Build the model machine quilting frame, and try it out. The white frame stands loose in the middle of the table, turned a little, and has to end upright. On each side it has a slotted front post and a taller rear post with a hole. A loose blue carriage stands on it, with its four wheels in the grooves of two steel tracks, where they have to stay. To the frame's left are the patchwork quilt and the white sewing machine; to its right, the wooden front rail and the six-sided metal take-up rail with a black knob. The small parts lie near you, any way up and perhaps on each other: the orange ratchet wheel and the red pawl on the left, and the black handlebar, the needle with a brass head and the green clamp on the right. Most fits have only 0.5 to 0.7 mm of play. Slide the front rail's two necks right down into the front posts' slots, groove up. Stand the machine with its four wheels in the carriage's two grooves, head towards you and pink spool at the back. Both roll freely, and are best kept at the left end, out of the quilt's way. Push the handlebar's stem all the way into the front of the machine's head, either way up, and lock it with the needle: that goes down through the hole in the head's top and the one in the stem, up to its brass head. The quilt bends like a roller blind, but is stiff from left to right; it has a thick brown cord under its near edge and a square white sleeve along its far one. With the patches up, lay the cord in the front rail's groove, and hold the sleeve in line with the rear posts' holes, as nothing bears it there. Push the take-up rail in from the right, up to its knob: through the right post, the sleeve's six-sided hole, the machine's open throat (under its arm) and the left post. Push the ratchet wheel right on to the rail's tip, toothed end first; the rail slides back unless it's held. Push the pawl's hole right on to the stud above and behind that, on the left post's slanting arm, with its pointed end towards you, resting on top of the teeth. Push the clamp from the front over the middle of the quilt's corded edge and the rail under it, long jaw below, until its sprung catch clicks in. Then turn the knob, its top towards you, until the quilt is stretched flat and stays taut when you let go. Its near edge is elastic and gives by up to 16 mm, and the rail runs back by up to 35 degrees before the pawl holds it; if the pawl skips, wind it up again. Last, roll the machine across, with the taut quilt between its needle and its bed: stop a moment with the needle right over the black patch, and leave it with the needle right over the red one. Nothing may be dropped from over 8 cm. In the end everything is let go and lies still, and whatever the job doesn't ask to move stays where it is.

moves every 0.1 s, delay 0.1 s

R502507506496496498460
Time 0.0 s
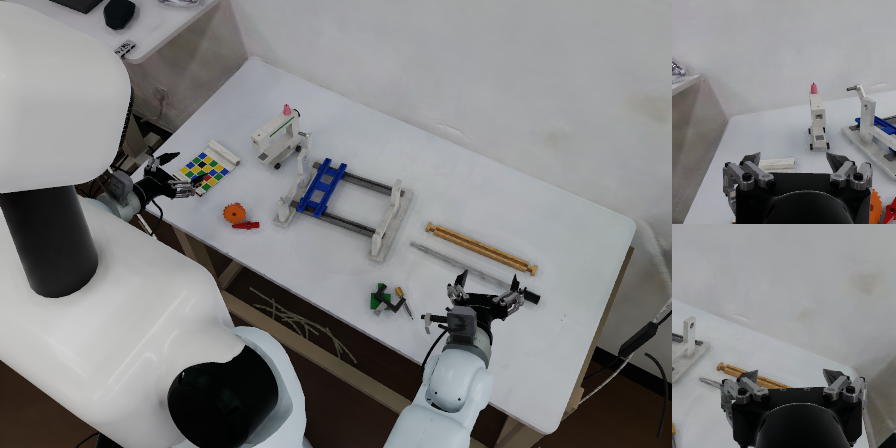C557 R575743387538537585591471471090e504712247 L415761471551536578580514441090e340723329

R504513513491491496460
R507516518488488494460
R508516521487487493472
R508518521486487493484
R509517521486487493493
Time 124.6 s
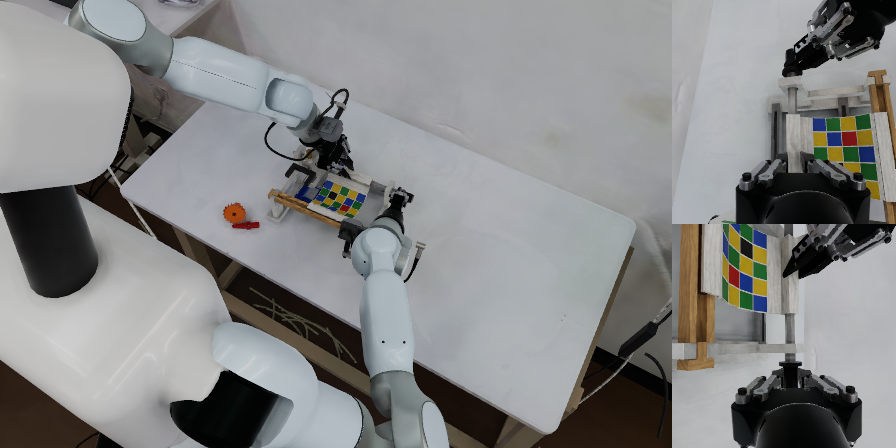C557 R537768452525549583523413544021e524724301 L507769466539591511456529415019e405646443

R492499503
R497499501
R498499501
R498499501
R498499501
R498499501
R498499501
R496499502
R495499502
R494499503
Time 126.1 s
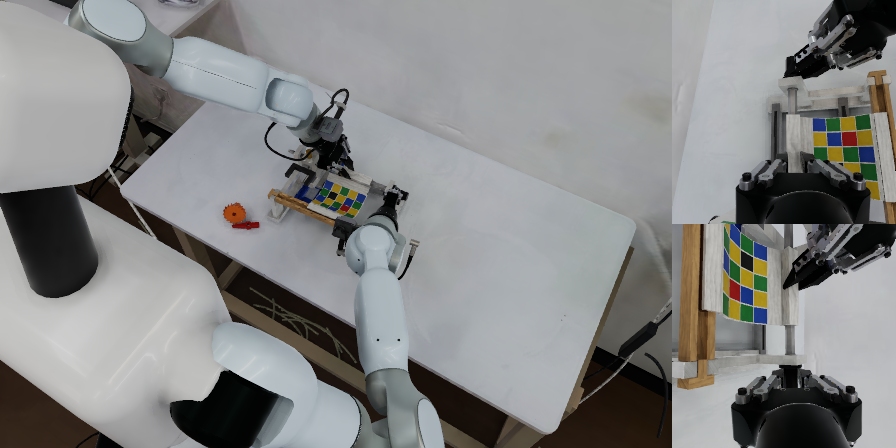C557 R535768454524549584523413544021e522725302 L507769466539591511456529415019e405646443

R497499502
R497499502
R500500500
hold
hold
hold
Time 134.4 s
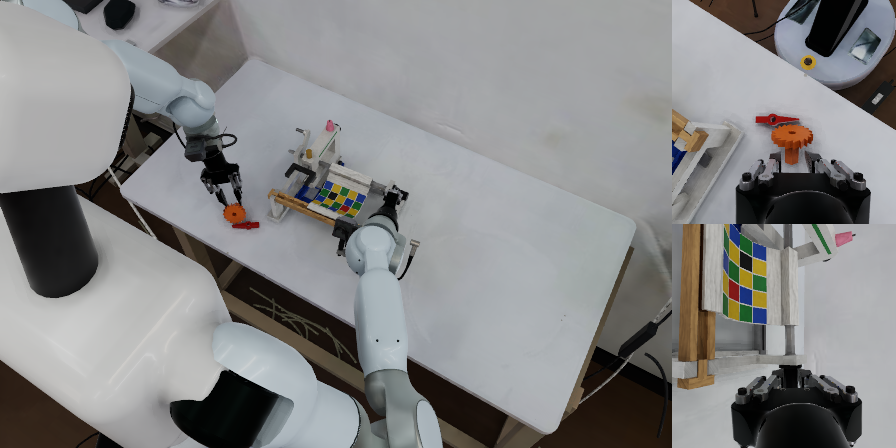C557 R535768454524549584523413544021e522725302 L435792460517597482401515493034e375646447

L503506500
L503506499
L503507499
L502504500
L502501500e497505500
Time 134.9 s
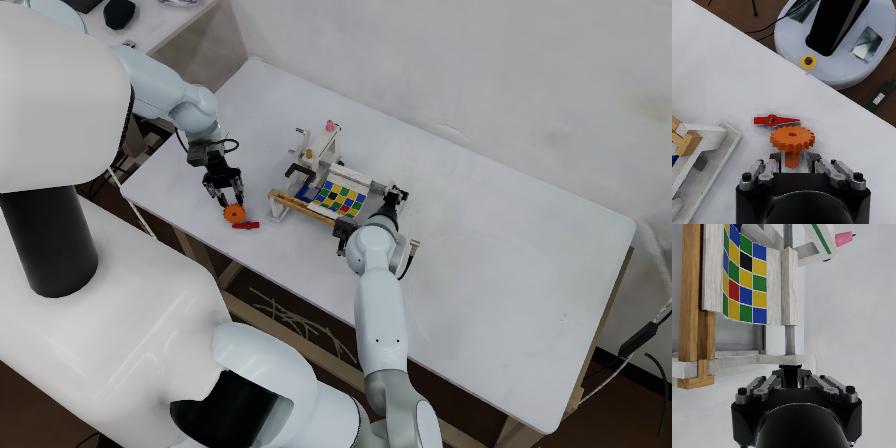C557 R535768454524549584523413544021e522725302 L435795459516597481401515493034e376648447

L503499501e496504500
hold
hold
hold
hold
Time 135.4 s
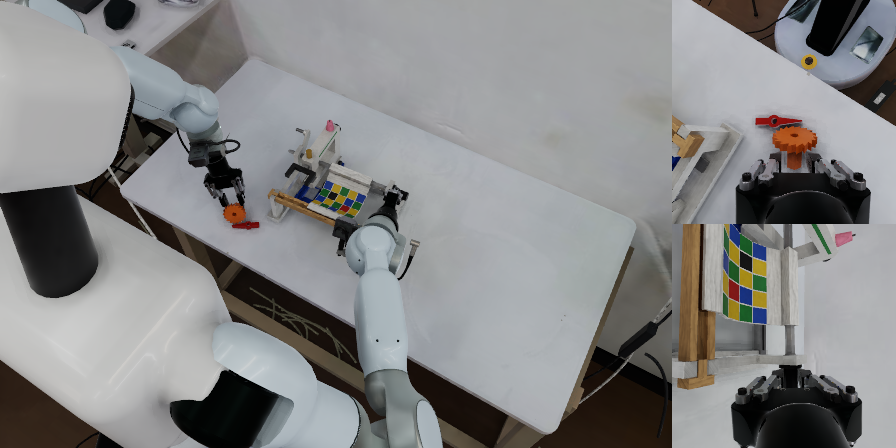C557 R535768454524549584523413544021e522725302 L436794459517597482402516492034e375649447

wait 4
L499500500500500501466
L499500500500500501466
L501500500500500500478
L501500500500500500482
L501500500500500500482
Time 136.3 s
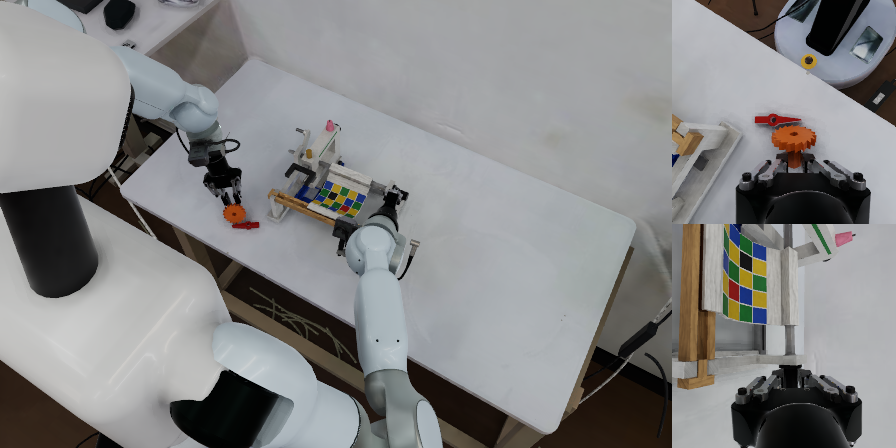C557 R535768454524549584523413544021e522725302 L436794459516597482401515492019e374648447

L501500499500500500482
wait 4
L499492502500495500490
L498484504500489501490
L496486508501484501490
L497493508501482501490
L495498506501481501490
L496498507501481501490
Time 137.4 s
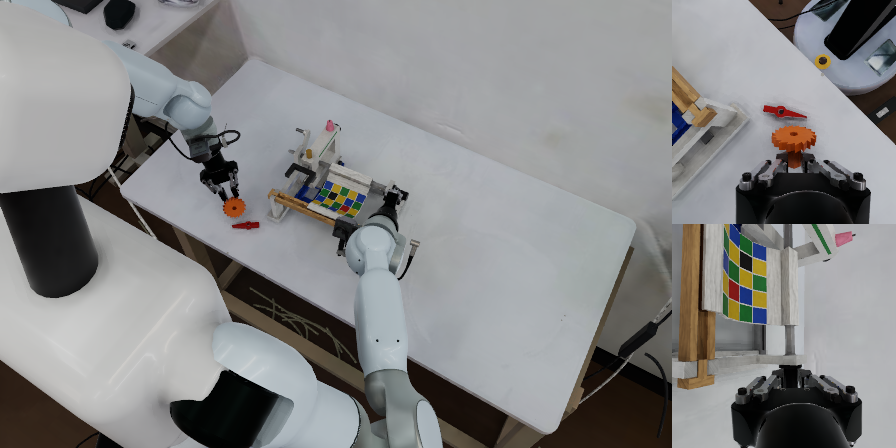C557 R535768454524549584523413544021e522725302 L434791462518598488407513465019e369646446

L496498507501481501490e481504497
L496498508501481501490e481506497
L496499505500481500490
L495499505500481499490
L495499506501481499490
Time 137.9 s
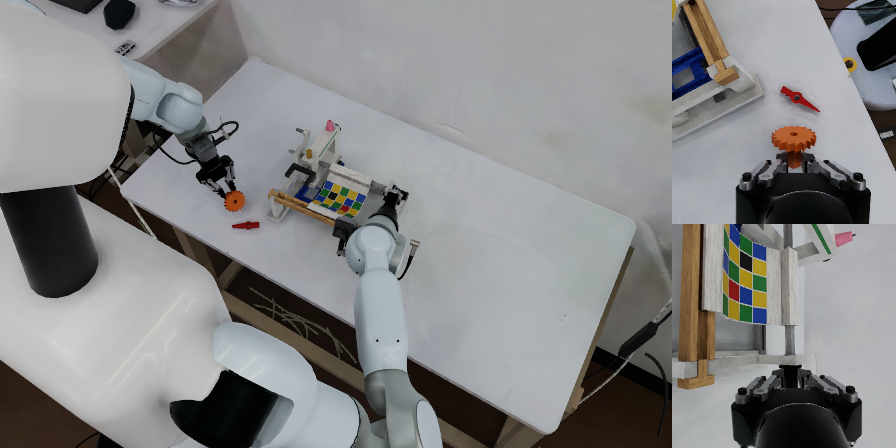C557 R535768454524549584523413544021e522725302 L432790466520598496425513435019e362648445

L495500506500481499490
L497500505500481499490
L495500507501480499490
L495499506500481498490e481510494
L495499506500481498490e481511494
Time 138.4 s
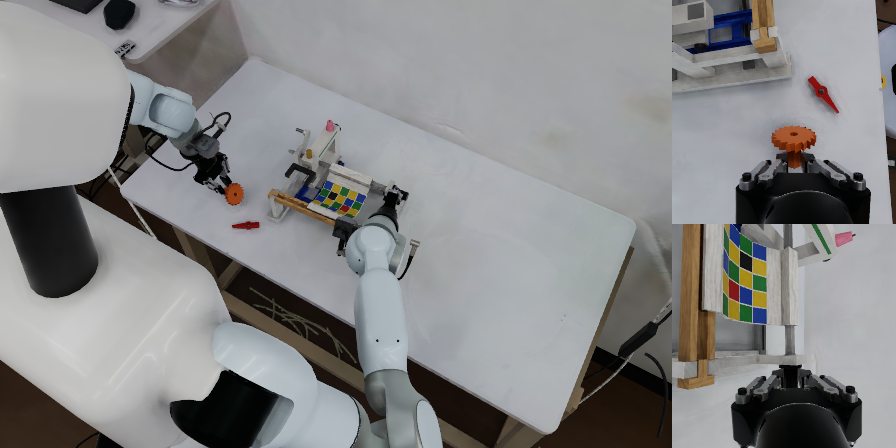C557 R535768454524549584523413544021e522725302 L429790469521598505452514413019e355650443

L497503505500484499490
L499506502500490499490
L498506502500493499490
L497507502500496500490
L498507502
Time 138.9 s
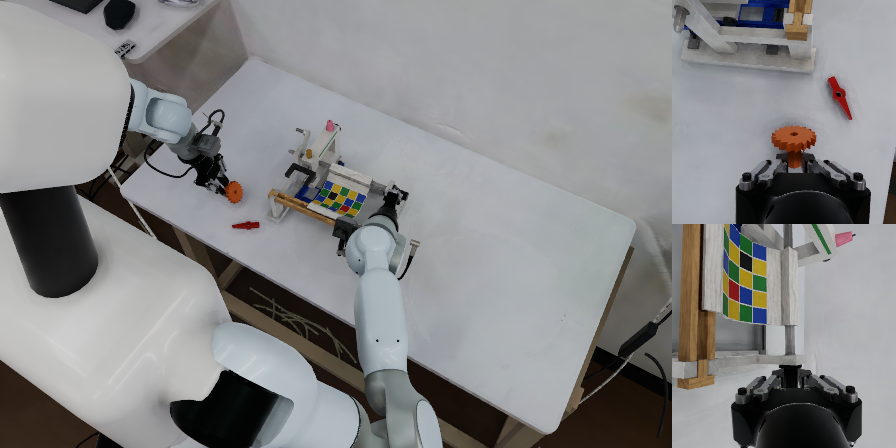C557 R535768454524549584523413544021e522725302 L428792471521597508469515406019e351654442

L499508502
L500505501
L500502501
hold
hold
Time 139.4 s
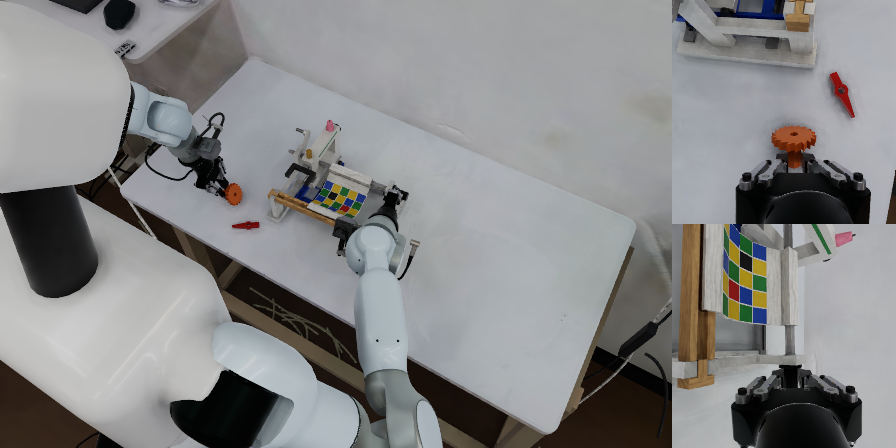C557 R535768454524549584523413544021e522725302 L428794471521597509469515406019e352655442

hold
hold
L500500501500500500514
L500500501500500500511
L500500500500500500509
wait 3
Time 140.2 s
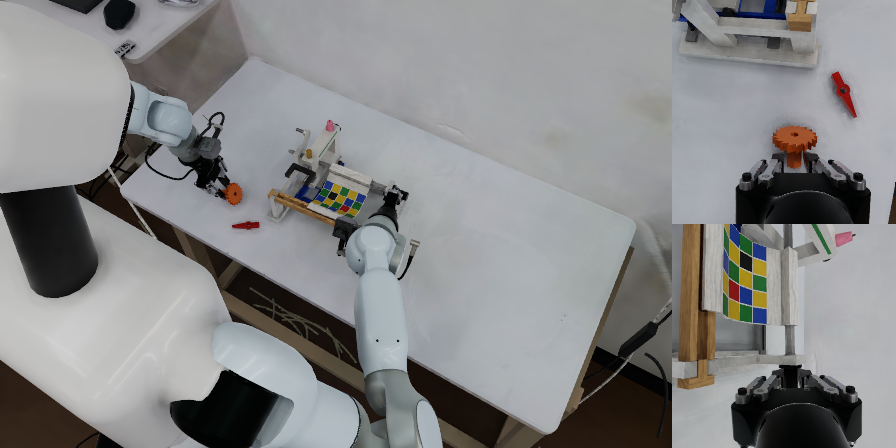C557 R535768454524549584523413544021e522725302 L428794471521597509469515406028e351654442

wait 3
L498490499
L496481498
L494474500
L493474499
L493475499
L494476500
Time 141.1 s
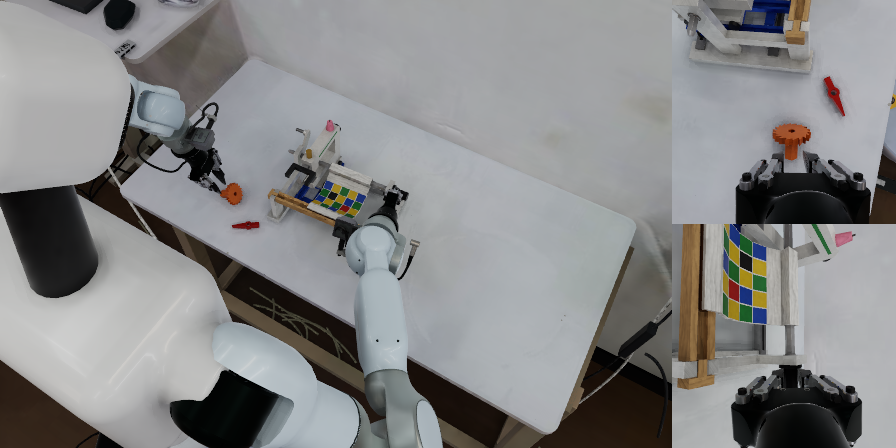C557 R535768454524549584523413544021e522725302 L426783470521597508469515406028e346650440

L496486500
L498495501
L497500500
L497500501
L498500502
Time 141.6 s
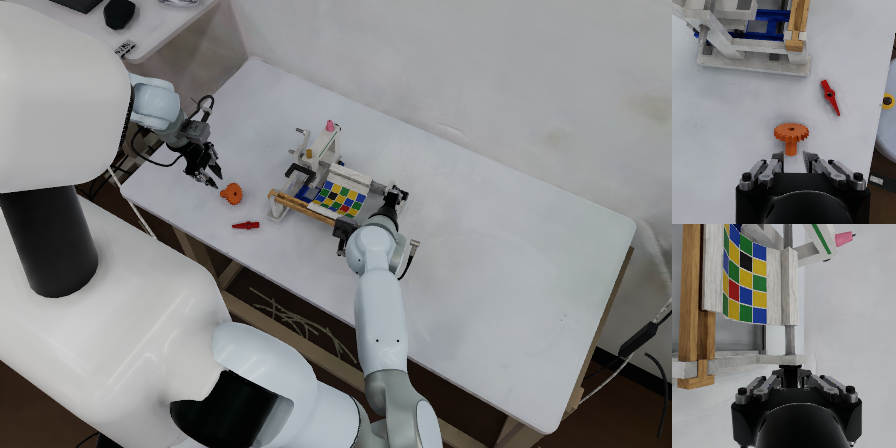C557 R535768454524549584523413544021e522725302 L425780469521597508469515406028e343648439

hold
hold
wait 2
L497500502498501495512
L495501503497502490512
L489504505496501487508
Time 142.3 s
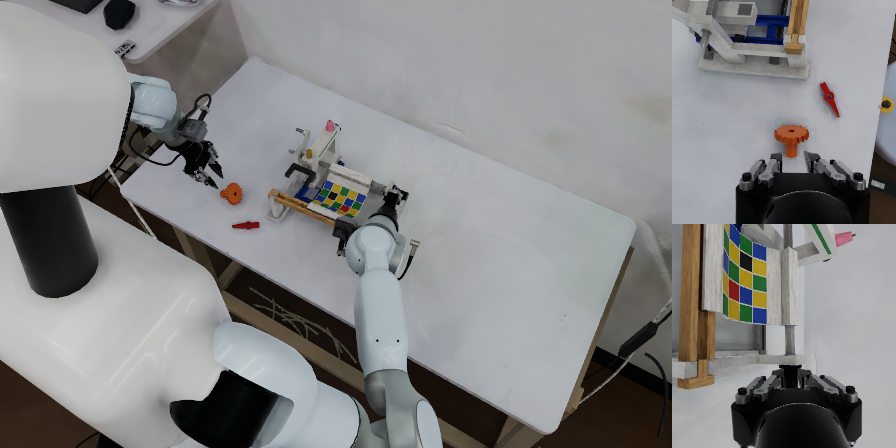C557 R535768454524549584523413544021e522725302 L425779471529596506468516406038e341649437

L490506502494501486500
L490508504494501486500
L493508505495502485500
L494506504497501491500
L494507503497500494500
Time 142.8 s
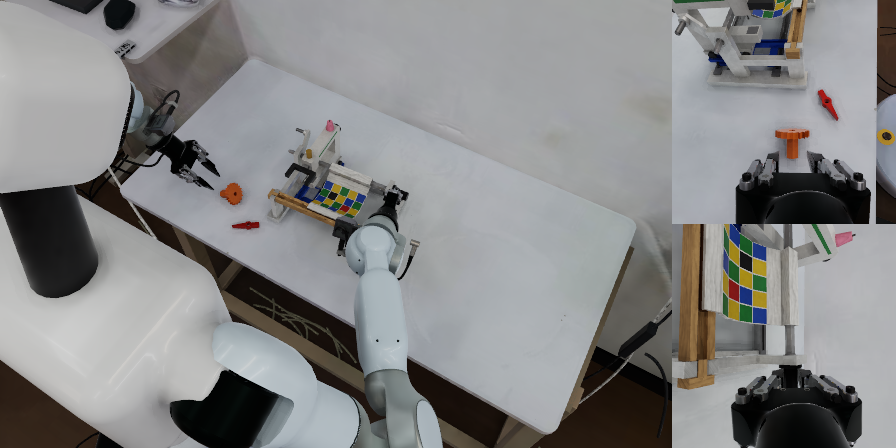C557 R535768454524549584523413544021e522725302 L421782471550586497469515406039e334653434

L501505501497501491500
L497509501497501491500
L497509501496501491500
L498508502496501490500
L498506502498501494500e502513500
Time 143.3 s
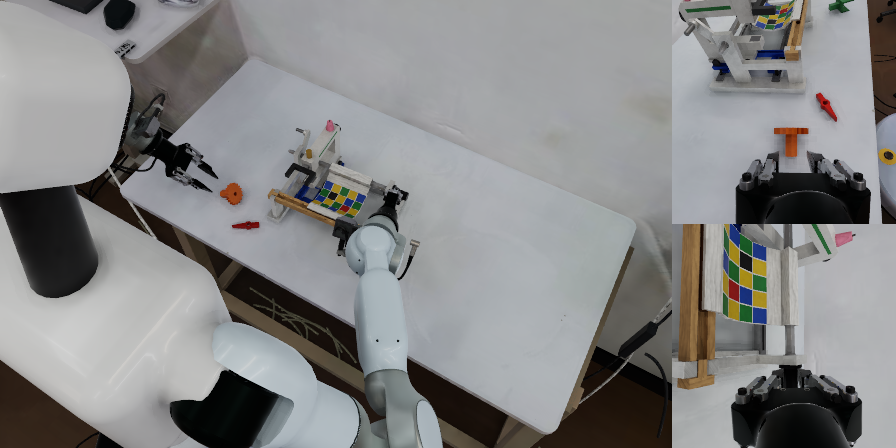C557 R535768454524549584523413544021e522725302 L422784472565575490469514406039e335657434

L498505501
L503500501
hold
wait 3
L508507499500500499494
L513513498499501499494
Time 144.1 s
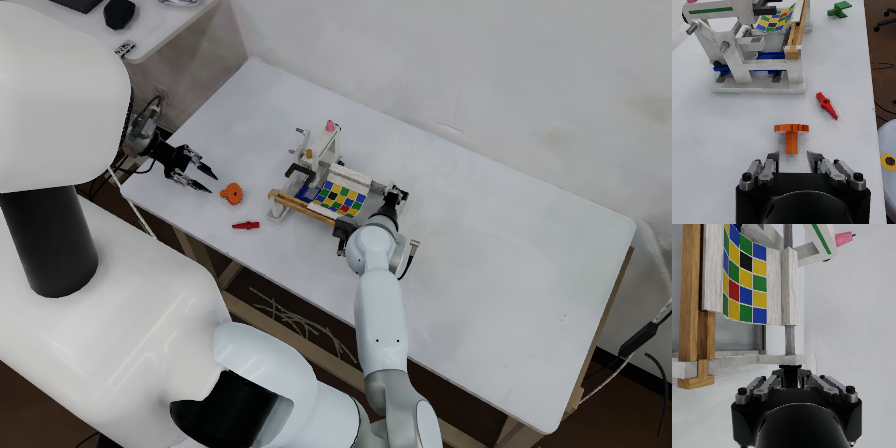C557 R535768454524549584523413544021e522725302 L422786472566574490469515406038e336661434

L512514496498501499495
L509511499
L506510500
L507508499
L506507499
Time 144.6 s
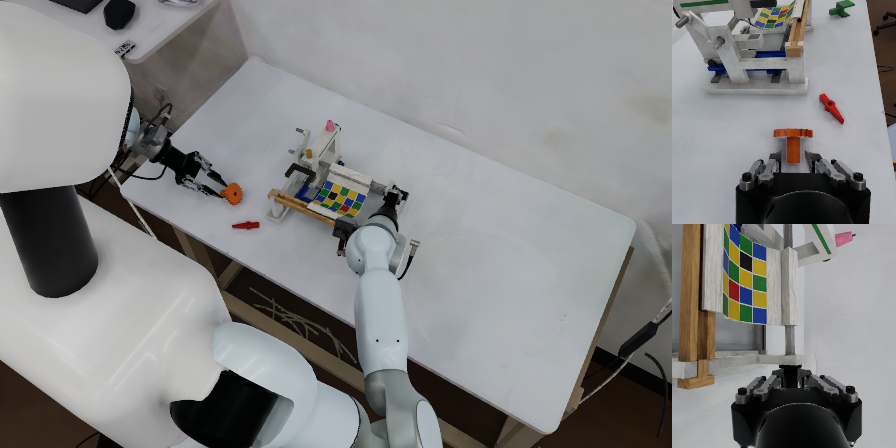C557 R535768454524549584523413544021e522725302 L428792471567573488469513406034e342665437

L504505499
L504504499
L505505500
L506506499
L503504500e500506499
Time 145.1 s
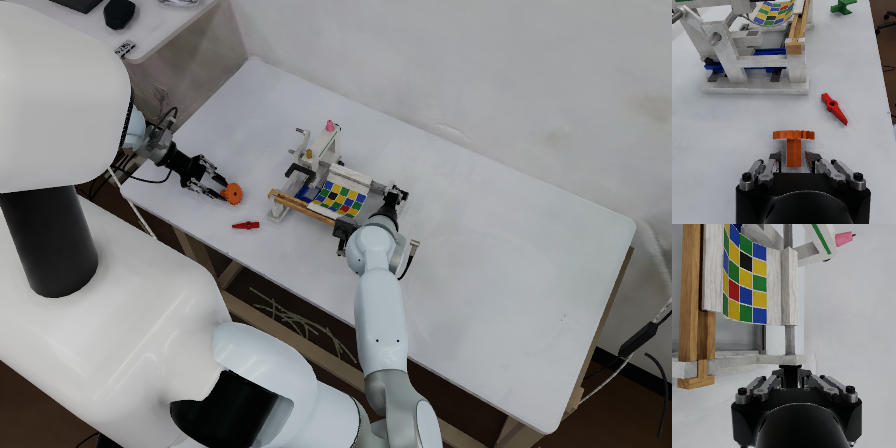C557 R535768454524549584523413544021e522725302 L430794470567573488468513406034e344667437

L501501500e497504498
hold
L498500501
L497501500
L497501500
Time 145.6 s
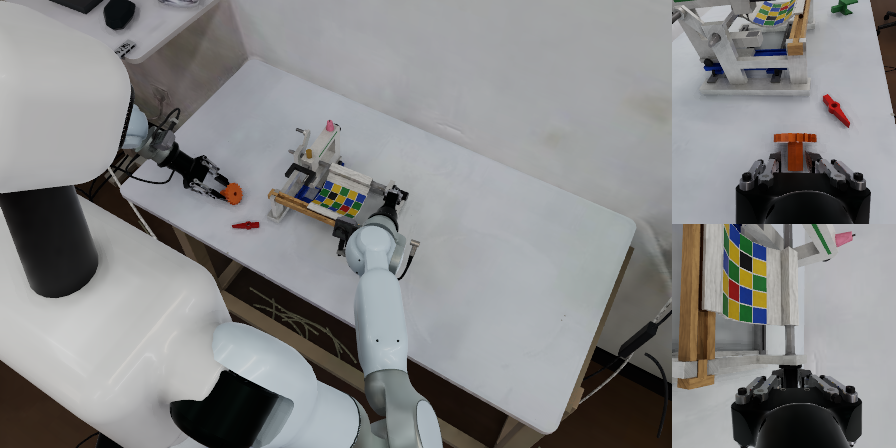C557 R535768454524549584523413544021e522725302 L431794470567573488468513406034e344668437

hold
hold
hold
L500500500500500500466
L500500500500500500466
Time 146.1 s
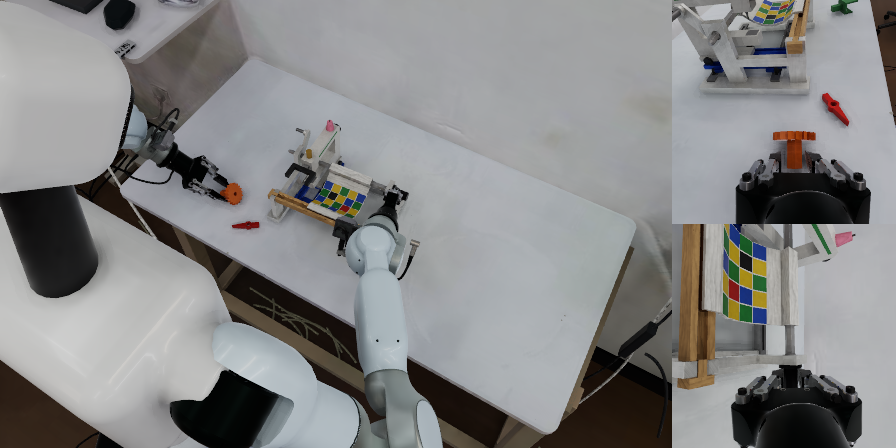C557 R535768454524549584523413544021e522725302 L430795470567573488469513406023e343668437

L500500500500500500477
L500500500500500500482
L500500500500500500482
L500500500500500500482
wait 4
L503485502502500500490
L505470504504500501490
L517467513511499501490
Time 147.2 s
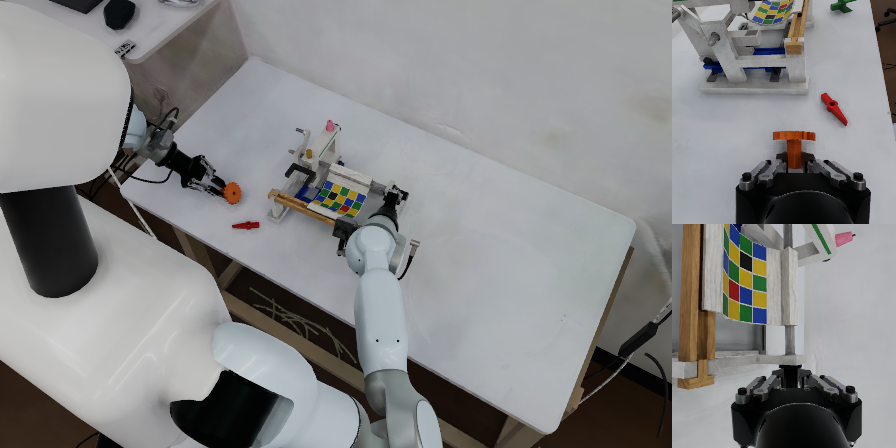C557 R535768454524549584523413544021e522725302 L430790471565575490469515406019e342665437

L526475517517499501490
L529480514518499502490
L527482515517499503490
L528481515517499502490e500499500
L529482515518499502490e502502501
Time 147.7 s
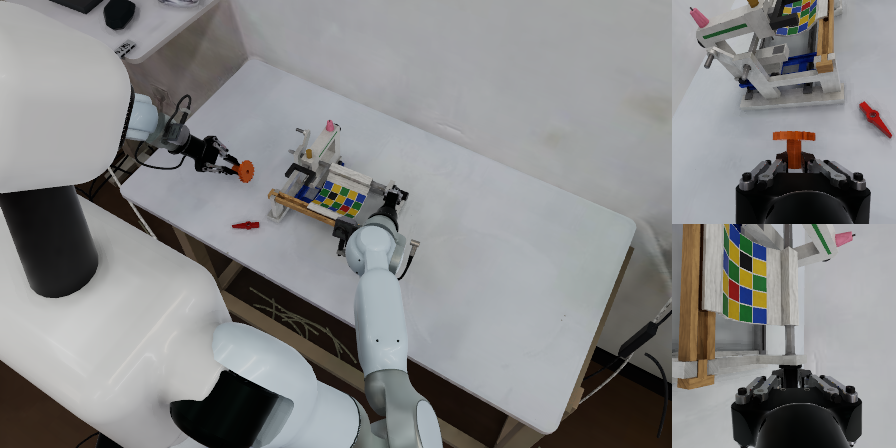C557 R535768454524549584523413544021e522725302 L441781483560578518470543415019e339659436

L530482514518498502490
L528483513517499503490
L521488505510501501490
L518488507509500501490
L515490512511499502490
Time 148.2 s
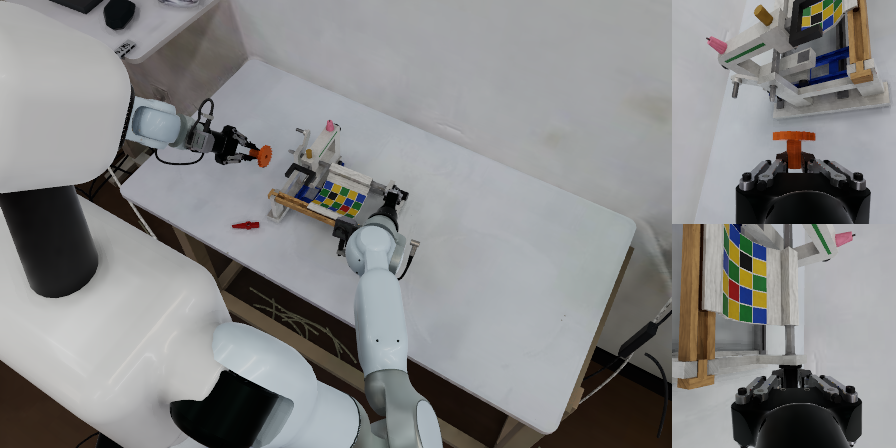C557 R535768454524549584523413544021e522725302 L450774491555573540470562427019e343660438

L520489508510500501490
L514492505506500500490
L513495500504500500490
L512497498
L514498495502501500490
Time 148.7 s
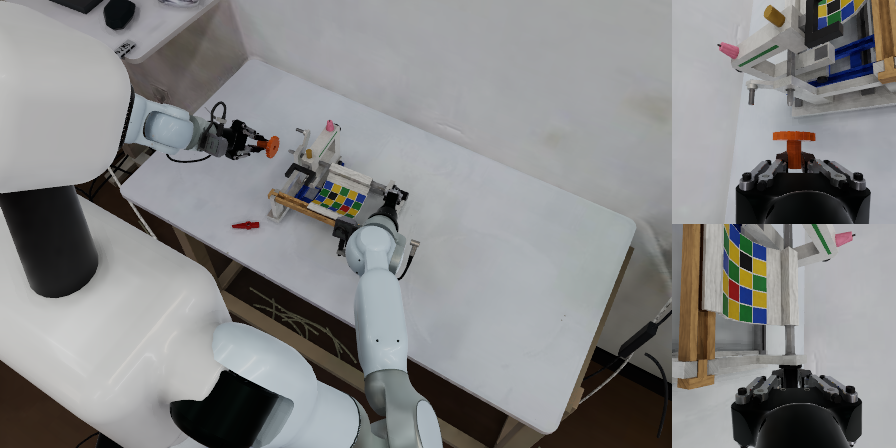C557 R535768454524549584523413544021e522725302 L456771493554569548469569435019e347660440

L511498497
L510499497501500500490e504505501
L510498498502500500490
L511498497
L509498496
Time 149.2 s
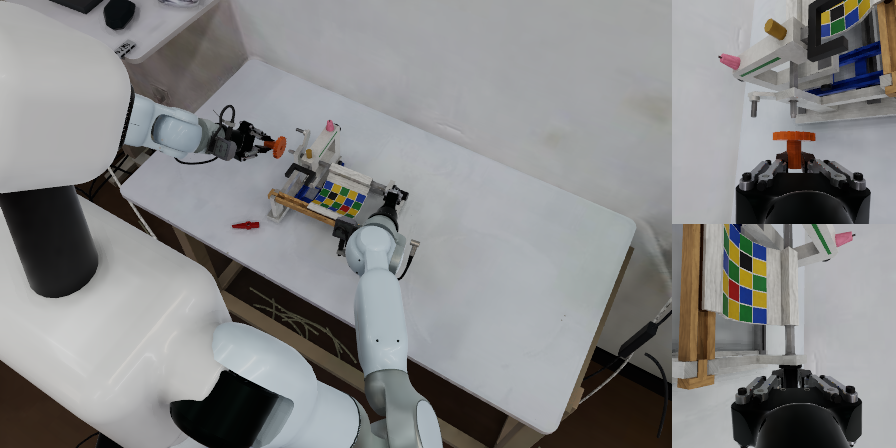C557 R535768454524549584523413544021e522725302 L460770493554568550469571437019e349662441

L505498498
L503499499
L503499499
L503499499
L503499499
L502499500
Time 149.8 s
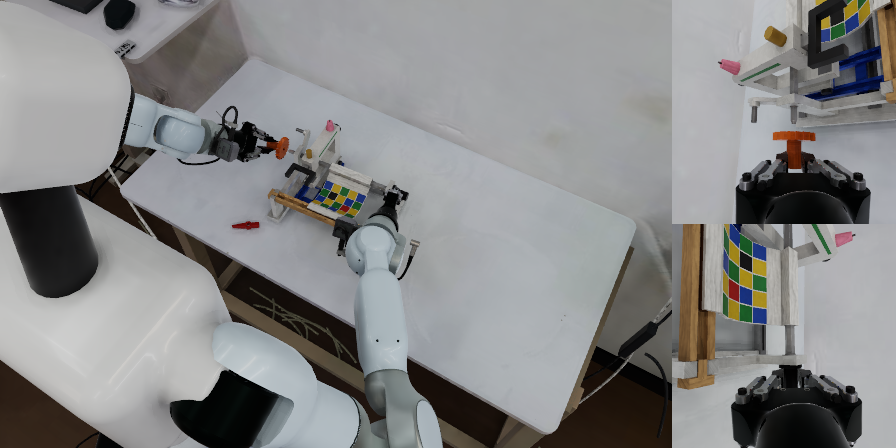C557 R535768454524549584523413544021e522725302 L461770492554568550469571437019e350662441

hold
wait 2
L503500499
L506500497
L504500498
L501501498
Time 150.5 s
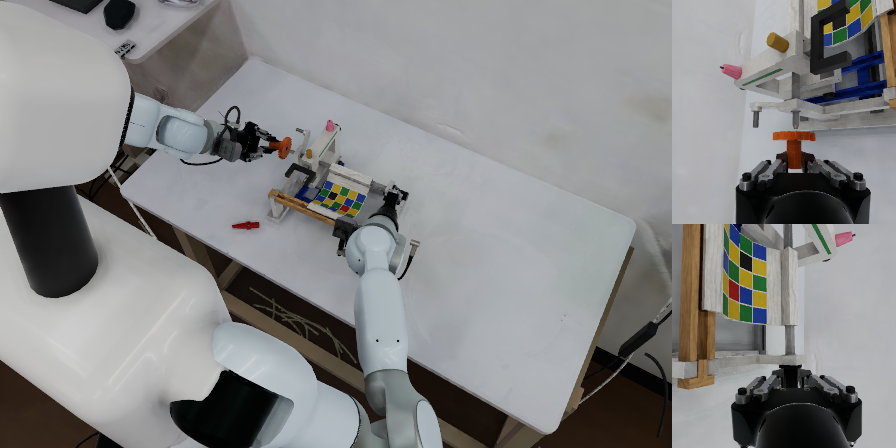C557 R535768454524549584523413544021e522725302 L463770492554568550469571437019e351662441

L500502499
L501502498
L501501498
L501501499
L502501498
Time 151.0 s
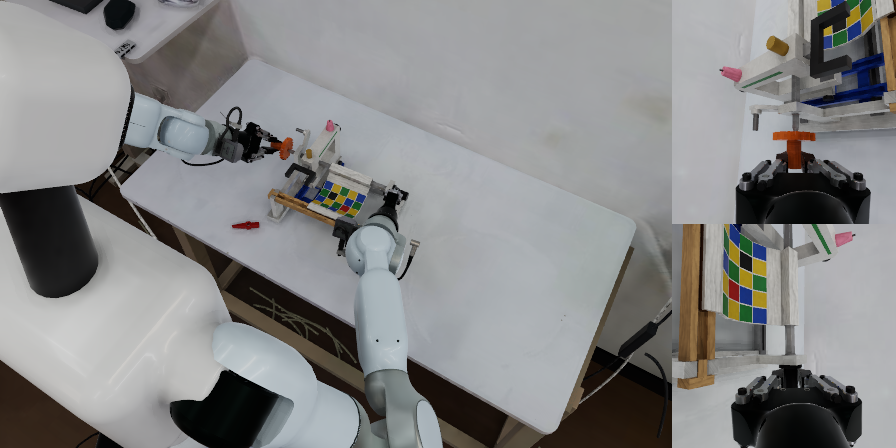C557 R535768454524549584523413544021e522725302 L464770492554568550469571437019e352663441

L502501498
L502501498
L503501498
L504500497
L505500497e507497503
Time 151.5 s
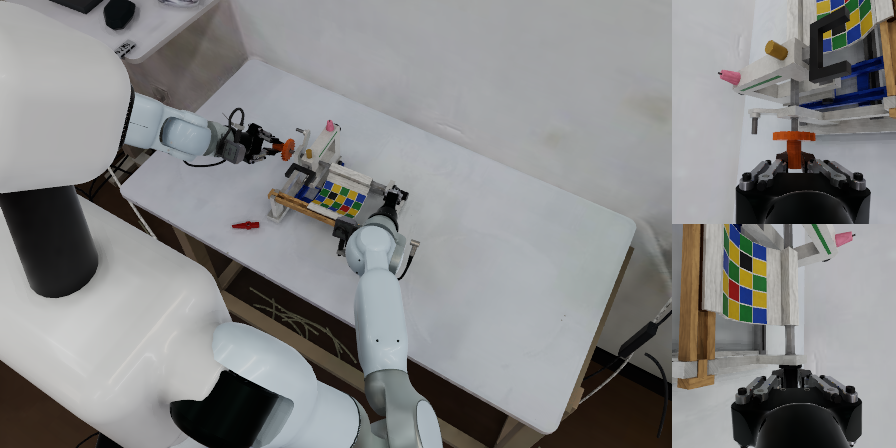C557 R535768454524549584523413544021e522725302 L465770491554568550469571437019e353663442

L507500496e508496503
L506499497
L505499498
L506499497
L506499497
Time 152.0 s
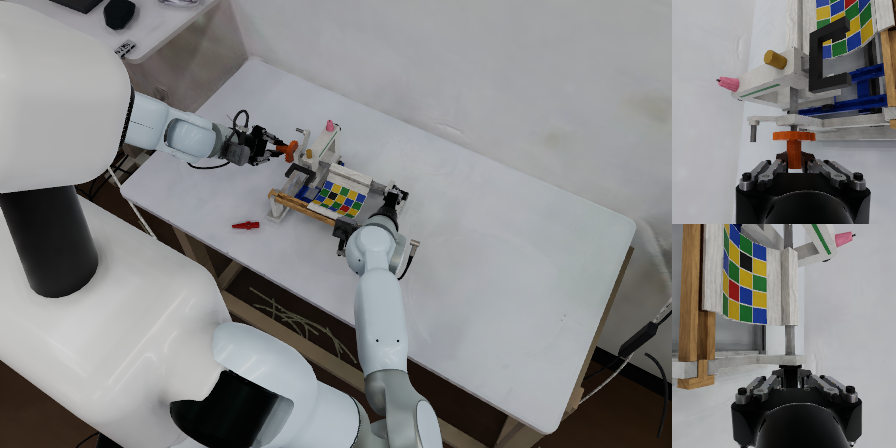C557 R535768454524549584523413544021e522725302 L467770489554568550469571437019e355662443

L506499497
L507499496
L506499497
L504499498
L503499498
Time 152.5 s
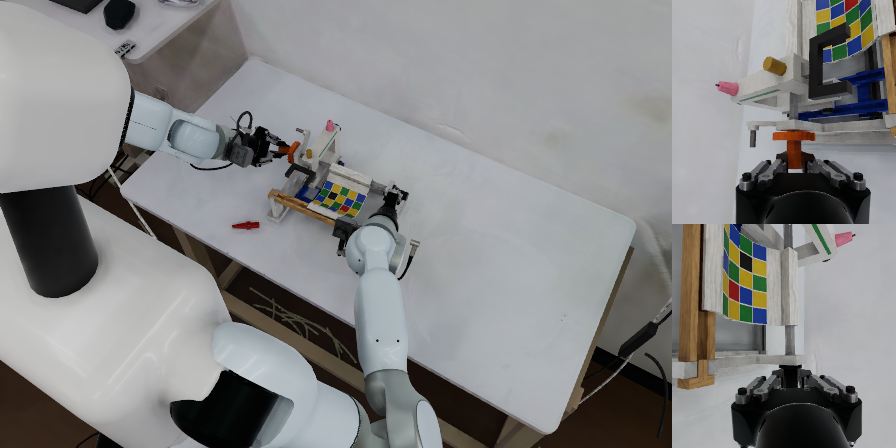C557 R535768454524549584523413544021e522725302 L469770489553568550469571437019e357663443

L503499499
L502499499
L502499499
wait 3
R500500500500500500514 L501499499500500499514
R500500500500500500511 L501499500500500499511
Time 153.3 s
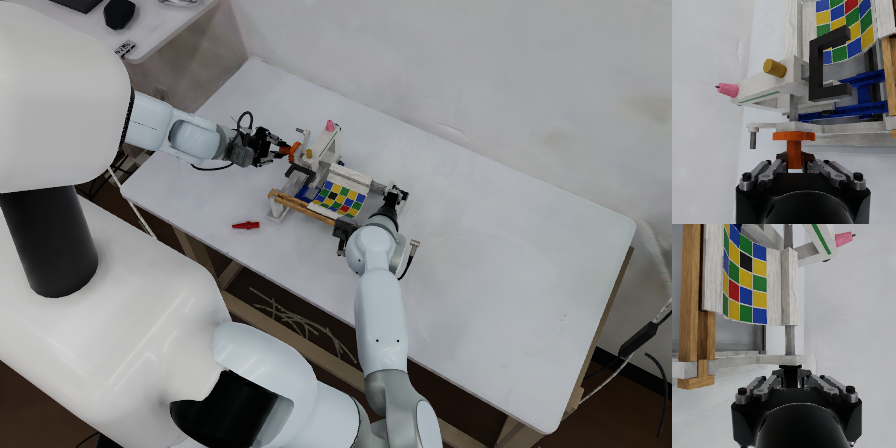C557 R535768454524549584523413544024e522725302 L469770489554568550469571437020e357663443

R500500500499500500507 L500499500500500500509
R499502499 L496502501
R499502499 L497502501
R500502499 L498502500
R500502499 L498502500
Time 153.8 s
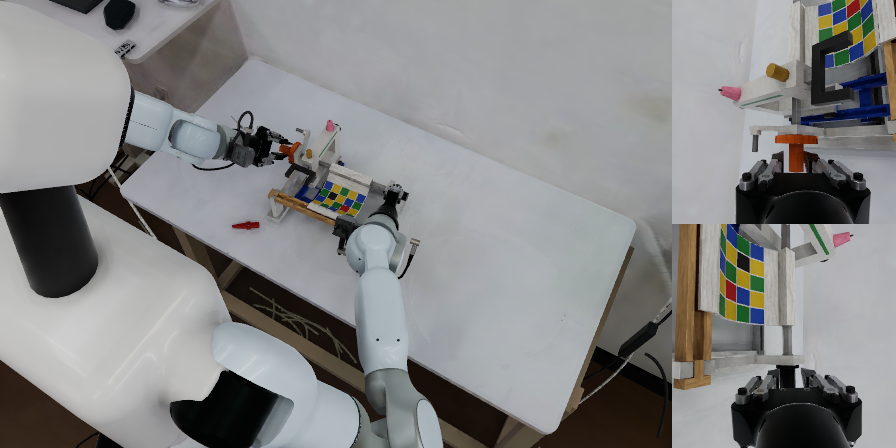C557 R535767454524549584523413544031e522725301 L470770488554567550469571437028e356662443

R500502499 L498501500
R500502499
R498498492 L495495497
R496494487 L491490493
R496492486 L491489492
R500495490 L494493494
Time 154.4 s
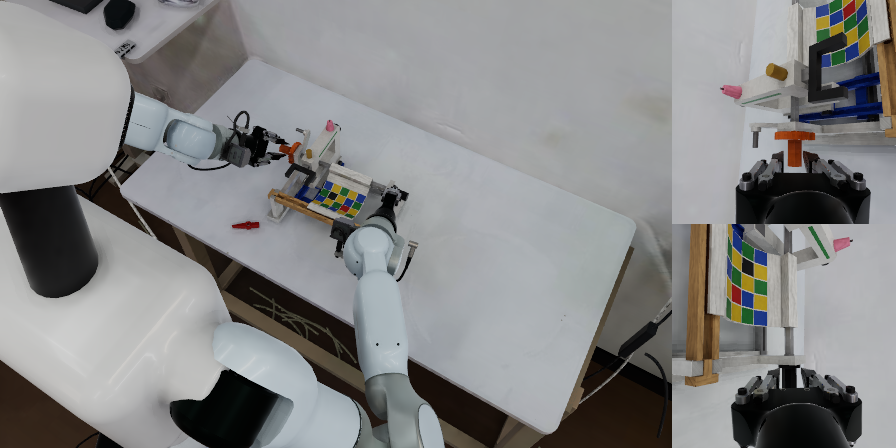C557 R532765451523549584523414545031e522725299 L467767486554568550469571437028e354661442

R505497491e493504490 L496494495
R506497491e492505490 L495494496
R504495492 L495494496
R503495492 L495495497
R506495491 L495495496e498490500
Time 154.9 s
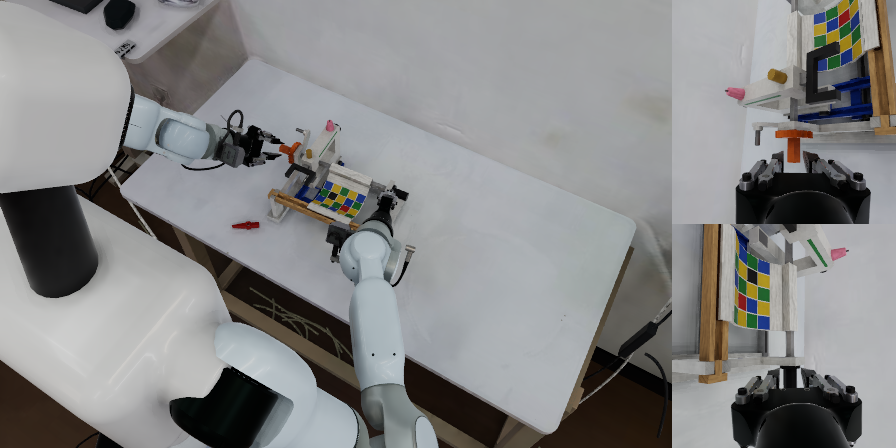C557 R530764447522550584523414545031e520726295 L465764484554568550469571437028e351659442

R507496491 L495495496e498489500
R507497493e493504493 L497495497
R507498496e492505496 L499498498
R506499498
R505499499
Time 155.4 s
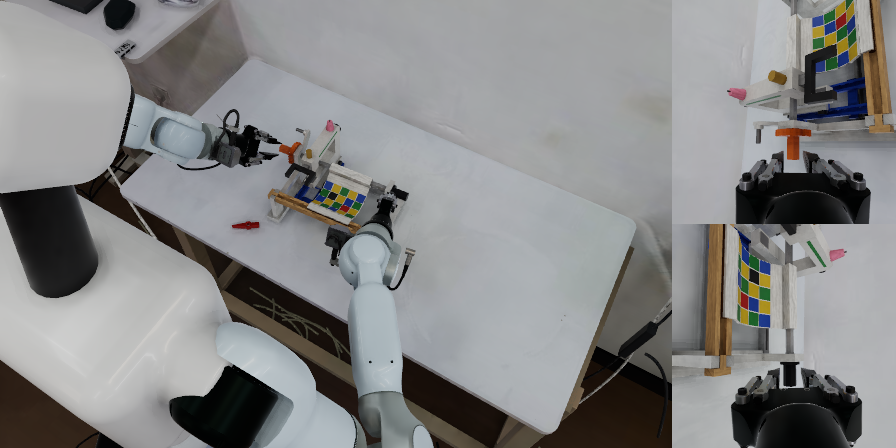C557 R530763445523550584523414545031e519726293 L464763483554568550469571437028e350657441

R506499499
R506499499
R505500499
R503500499
R502500500
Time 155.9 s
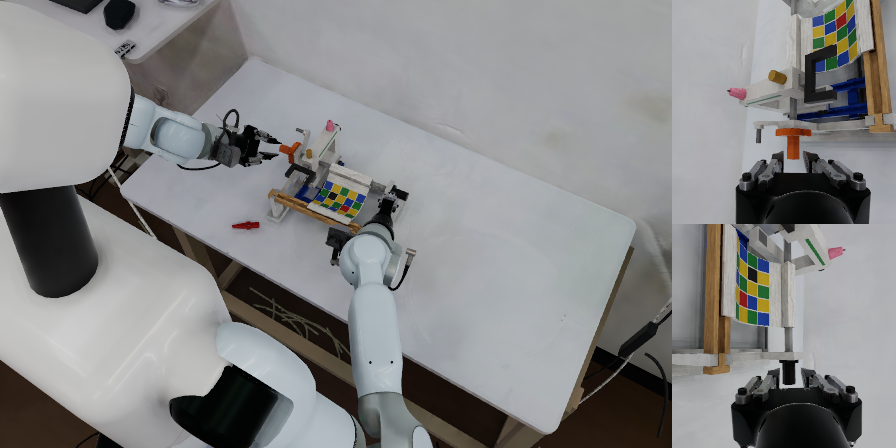C557 R531763445523549584523414545031e519726293 L464763483554568550469571437028e350656441

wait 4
L497502497502505503500
L495504494505510505500
L493504493506513507500
L493505491506514509500
L493504492507514509500
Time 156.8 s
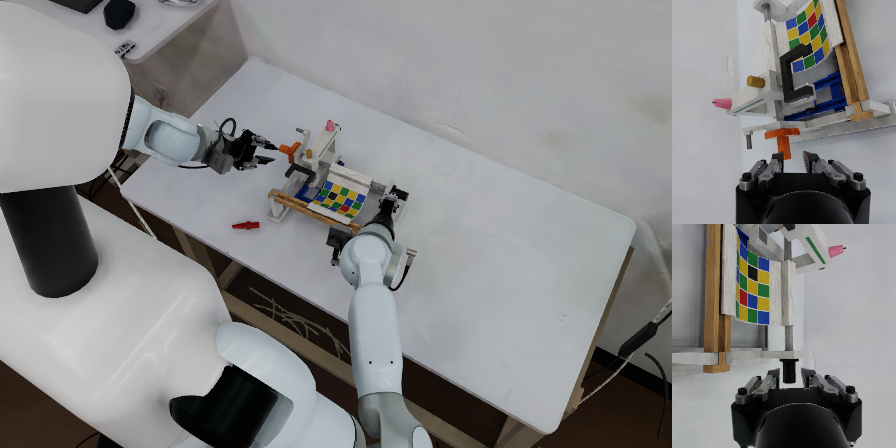C557 R532763445524550584523414545031e519726293 L461765480555569546452572449028e350653442

L494504491507515509500
L494505490507516509500
L494505491508515509500
L493505491507515509500
L494505490507515509500
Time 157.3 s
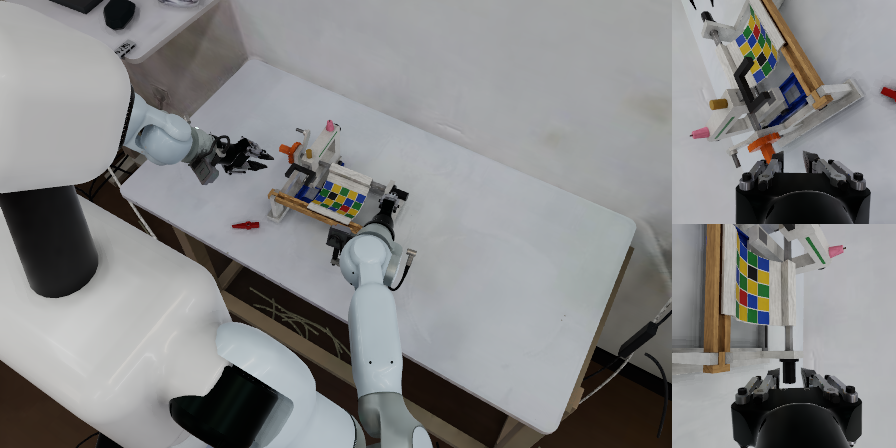C557 R532763445524550584523414545031e519726293 L458768475556573539430567475029e352647442

L494504492508515509500
L494505490507516509500
L493505491507516508500
L493505492507516507500e504493500
L493506490507516507500e503494500
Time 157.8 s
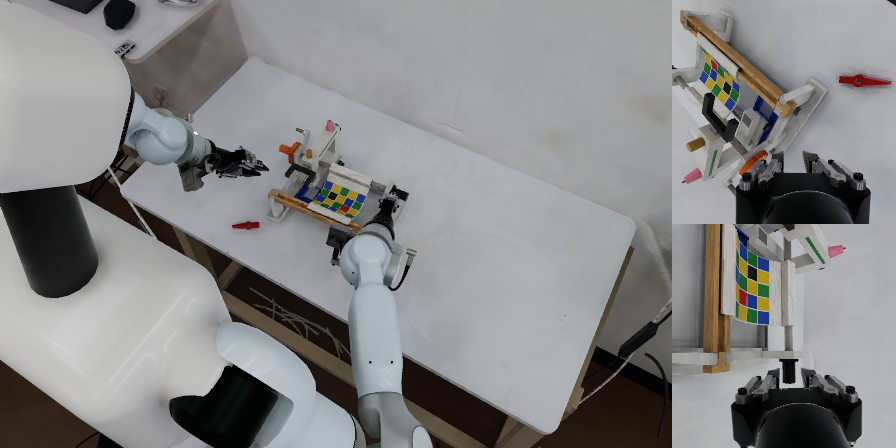C557 R532763445524550584523414545031e519726293 L454771470555576533418557505029e356641443

L493505491507516507500
L494505491507516507500
L494505492507516506500
L493505491507517506500
L492506491507516507500
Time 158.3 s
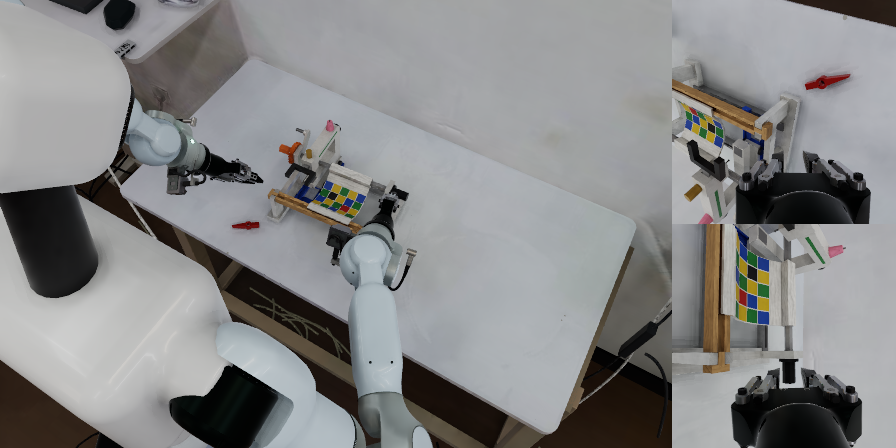C557 R532763445524550584523414545031e519726293 L451774465556579527419545536029e359638443

L493505491507516506500
L494505491507517506500e508494501
L492505492507517506500
L494505492507516505500
L493505491507517505500
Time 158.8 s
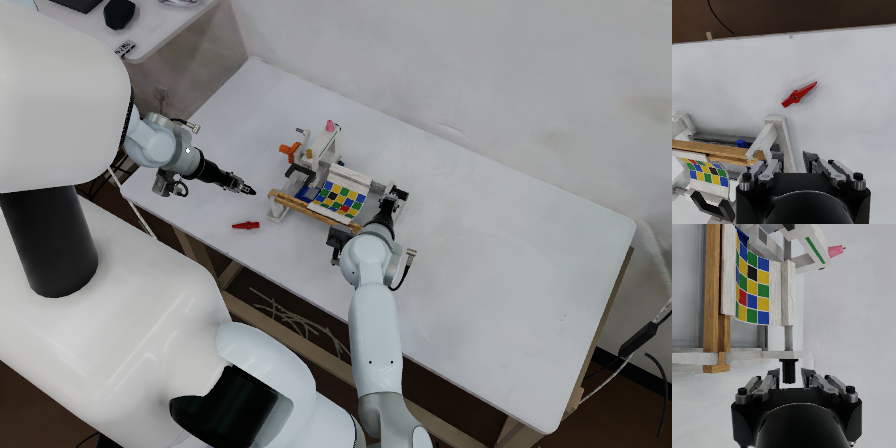C557 R532763445524550584523414545031e519726293 L447777460554582520430531564029e364634444

L493505491507517505500
L493505492507517504500
L494505492507517503500
L493505492506517503500
L493505493507517504500
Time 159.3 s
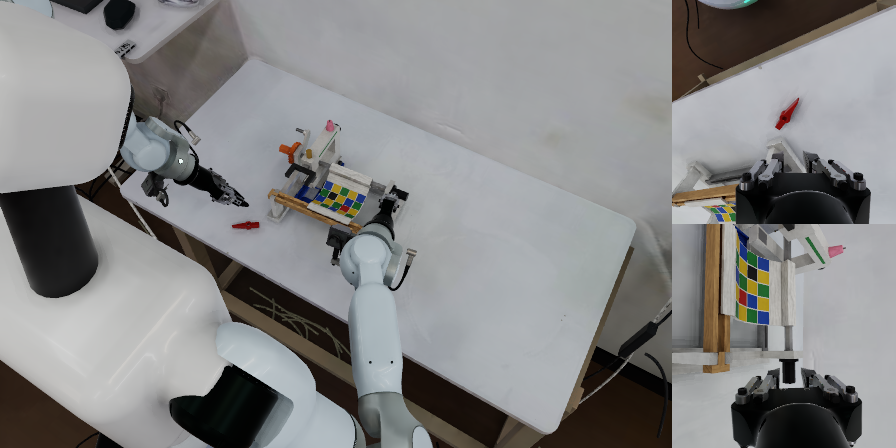C557 R532763445524550584523414545031e519726293 L444780454554583512452518586029e371631444

L493505494507517504500
L494505493506517503500e510498500
L496502497504510502500e503499500
L497502499504508501500
L497503496504510502500
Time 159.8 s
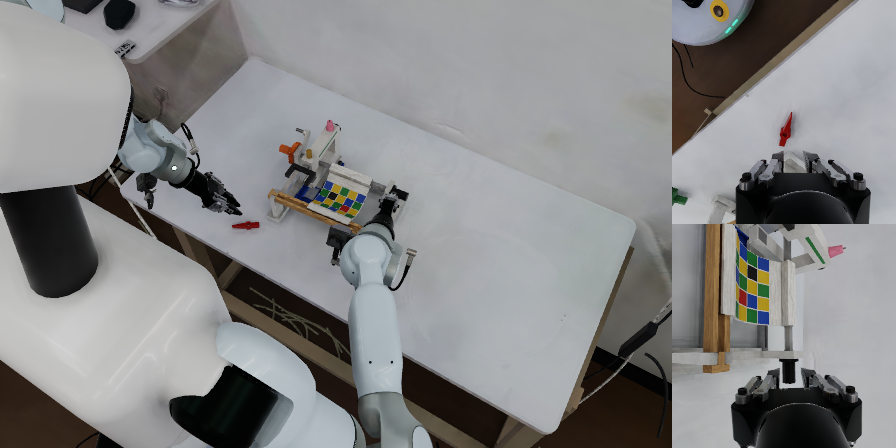C557 R532763445524550584523414545031e519726293 L441782451552585507474508596029e376630444

L497503496504510502500
L498502498503507501500
L497502498503507501500
L497503497504509502500
L498503497504508502500
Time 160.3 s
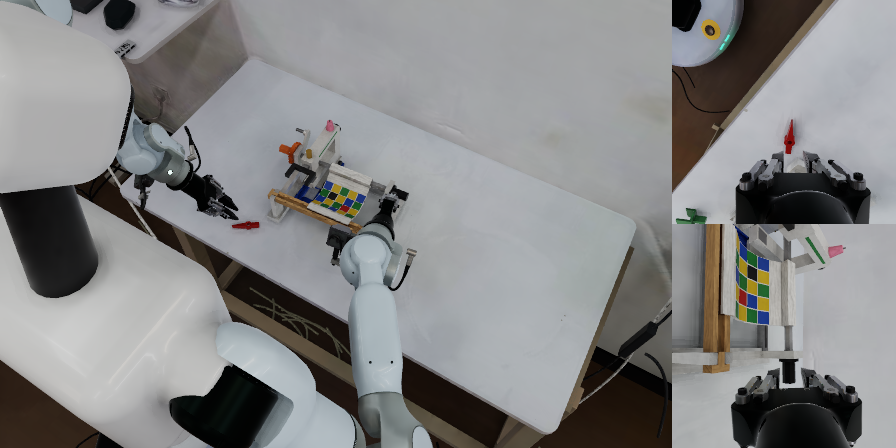C557 R532763445524550584523414545031e519726293 L439784448551586504489502599029e379630444

L500501499502504501500e498501500
L500501499e494502501
L502500500
L503499500
L502499500
